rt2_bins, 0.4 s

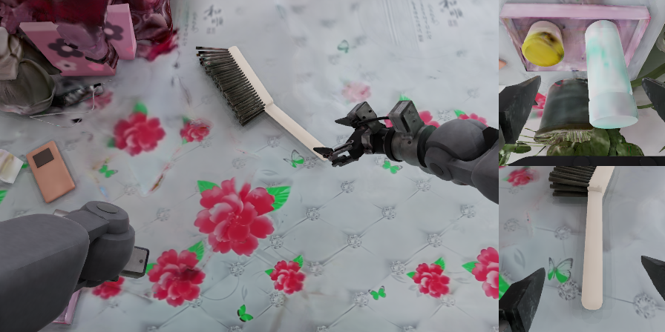R 591 -114 92, 46 62 -64, 80 -60 0, 88. L 276 397 148, 3 57 -82, -100 7 1, 87. Camera 154 2 855, 43 6 -90, 3 -100 -6

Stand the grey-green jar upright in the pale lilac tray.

1 128 128 128 128 128 128 1 128 128 128 128 128 128 1
